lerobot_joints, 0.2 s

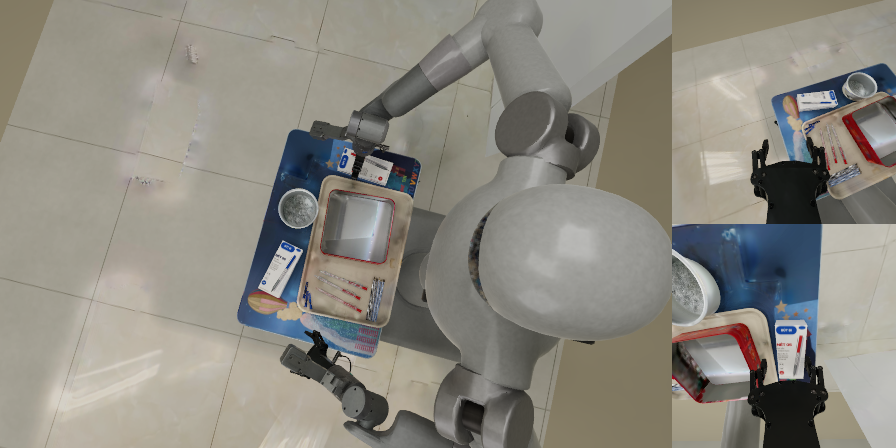R joints 31 57 -75 -97 119 34 -49, 284 -249 89, 1 5 -100, -3 -100 -5, 69. L joints 44 30 -8 -129 -23 44 -6, 291 269 212, 62 -16 -77, -25 -97 0, 70. Camera 265 95 1348, 3 -12 -99, -96 -27 1
{"right_j1.pos": 30.7, "right_j2.pos": 57.3, "right_j3.pos": -74.6, "right_j4.pos": -97.4, "right_j5.pos": 118.6, "right_j6.pos": 34.1, "right_j7.pos": -49.3, "right_grip.pos": 98, "left_j1.pos": 43.9, "left_j2.pos": 29.8, "left_j3.pos": -8.3, "left_j4.pos": -128.5, "left_j5.pos": -22.6, "left_j6.pos": 43.7, "left_j7.pos": -6.0, "left_grip.pos": 100}

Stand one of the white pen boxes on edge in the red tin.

{"right_j1.pos": 28.6, "right_j2.pos": 55.6, "right_j3.pos": -72.8, "right_j4.pos": -95.2, "right_j5.pos": 116.9, "right_j6.pos": 35.0, "right_j7.pos": -49.7, "right_grip.pos": 100, "left_j1.pos": 43.9, "left_j2.pos": 29.8, "left_j3.pos": -8.3, "left_j4.pos": -128.5, "left_j5.pos": -22.6, "left_j6.pos": 43.7, "left_j7.pos": -6.0, "left_grip.pos": 100}
